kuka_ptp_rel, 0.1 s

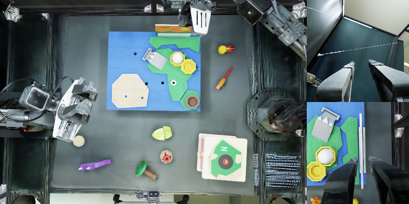R joints -48 10 -5 23 67 -52, 297 -88 210, 0 48 -88, 100 -1 -1, 15. L joints -5 -13 51 -16 -96 -18, 39 123 445, 24 -53 81, -90 18 39, 19. Camera 6 -14 861, 5 2 -100, 0 -100 -2

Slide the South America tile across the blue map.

R: GRIP(15.4)
L: GRIP(19.9)
